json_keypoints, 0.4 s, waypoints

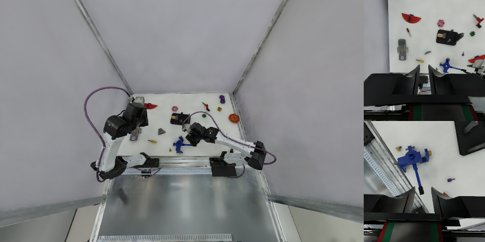R 143 -63 145, 23 49 -84, 86 -50 -5, 46. L 198 239 376, 73 1 -69, 1 -100 0, 23. Camera -146 2 970, 49 1 -87, -1 -100 -2
{"right": {"points": [115.0, -122.5, 245.7, 114.8, -46.8, 146.9, 171.6, -80.0, 143.3]}, "left": {"points": [111.3, 237.7, 458.3, 198.6, 217.5, 375.7, 198.1, 260.0, 375.8]}}

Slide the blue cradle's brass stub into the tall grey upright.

{"right": {"points": [119.5, -103.0, 211.5, 103.0, -22.8, 117.9, 164.5, -44.7, 111.3]}, "left": {"points": [111.4, 237.5, 458.3, 198.7, 217.8, 375.6, 198.2, 259.6, 375.7]}}
